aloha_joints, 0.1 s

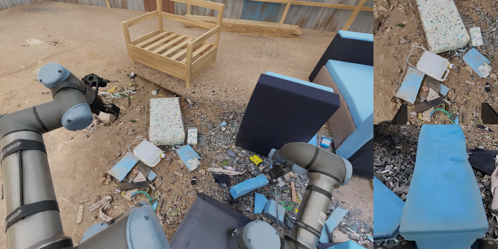R joints -126 -163 -74 -70 118 -158, 445 -628 87, -16 70 -70, 94 33 11, 60. L joints -59 -67 -104 -80 72 37, 452 325 777, 42 -11 -90, -16 -99 4, 88. Camera -112 3 1326, 67 -4 -74, -3 -100 3
[-1.023, -1.173, -1.821, -1.399, 1.262, 0.651, 1.00, -2.192, -2.840, -1.300, -1.230, 2.059, -2.754, 0.68]

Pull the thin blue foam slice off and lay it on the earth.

[-1.069, -1.230, -1.790, -1.387, 1.269, 0.631, 1.00, -2.163, -2.830, -1.330, -1.216, 2.050, -2.768, 0.22]
